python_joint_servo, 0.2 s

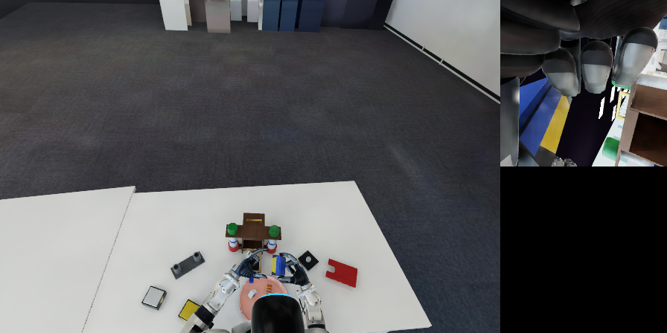R joints 10 -15 3 -4 7 -25 20, 262 -73 185, 7 99 12, -93 11 -36, 65, tips -20 -56 127, -19 -139 124, -1 -82 78, 13 -84 73, 29 -89 66. L joints -8 33 -29 -21 -4 2 -3, 267 -18 198, -12 -99 4, 92 -10 39, 72, tips 12 43 135, 11 136 134, 20 80 82, 32 83 75, 44 86 63. Camera -127 66 1125, 68 -3 -73, -1 -100 3
right.servo_j([0.173, -0.254, 0.047, -0.064, 0.127, -0.444, 0.345])
right.gripper.move(0.065)
right.move_thumb(-0.020, -0.056, 0.127)
right.move_index(-0.019, -0.139, 0.124)
right.move_middle(-0.001, -0.082, 0.078)
right.move_ring(0.013, -0.084, 0.073)
right.move_little(0.029, -0.089, 0.066)
left.servo_j([-0.143, 0.583, -0.501, -0.363, -0.068, 0.033, -0.057])
left.gripper.move(0.072)
left.move_thumb(0.012, 0.043, 0.135)
left.move_index(0.011, 0.136, 0.134)
left.move_middle(0.020, 0.080, 0.082)
left.move_ring(0.032, 0.083, 0.075)
left.move_little(0.044, 0.086, 0.063)

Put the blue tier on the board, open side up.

right.servo_j([0.167, -0.242, 0.062, -0.067, 0.128, -0.445, 0.346])
right.gripper.move(0.022)
left.servo_j([-0.138, 0.580, -0.511, -0.372, -0.067, 0.031, -0.057])
left.gripper.move(0.075)
left.move_thumb(0.012, 0.044, 0.135)
left.move_index(0.011, 0.135, 0.134)
